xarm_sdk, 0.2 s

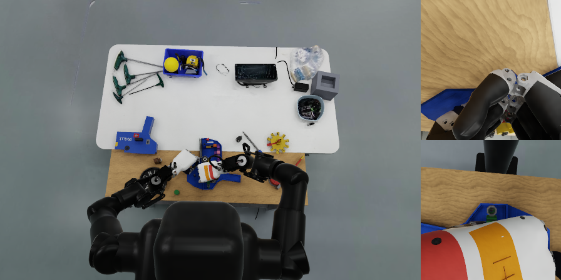R 268 -14 42, -40 -3 -92, -10 100 0, 13, tips -40 132 182, -44 169 202, -46 125 145, -65 132 133, -87 137 128. L 344 48 7, -10 -53 -84, 85 -48 20, 0, tips 37 118 195, 39 156 206, 41 119 149, 61 124 139, 84 127 136. Camera 79 -25 1306, 29 1 -96, 4 -100 0
right.set_servo_cartesian([267.8, -14.4, 42.5, 179.7, -23.5, -174.4])
right.set_gripper_position(115)
right.move_thumb(-40.1, 132.1, 182.3)
right.move_index(-44.2, 169.4, 201.9)
right.move_middle(-46.5, 125.5, 144.7)
right.move_ring(-65.0, 131.6, 132.7)
right.move_little(-87.2, 136.7, 128.2)
left.set_servo_cartesian([344.1, 48.4, 7.4, 166.8, 30.0, 53.7])
left.set_gripper_position(2)
left.move_thumb(36.6, 118.4, 195.0)
left.move_index(38.7, 155.8, 205.8)
left.move_middle(41.2, 118.9, 149.1)
left.move_ring(61.3, 124.0, 139.2)
left.move_little(84.3, 126.8, 136.3)

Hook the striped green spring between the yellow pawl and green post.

right.set_servo_cartesian([267.8, -14.4, 42.5, 179.1, -23.5, -173.3])
right.set_gripper_position(0)
right.move_thumb(-40.1, 131.8, 182.4)
right.move_little(-87.3, 136.7, 128.2)
left.set_servo_cartesian([340.2, 53.2, 0.6, 168.2, 29.6, 54.5])
left.set_gripper_position(0)
left.move_thumb(36.6, 118.3, 195.0)
left.move_index(38.7, 155.6, 205.8)
left.move_middle(41.1, 119.0, 148.9)
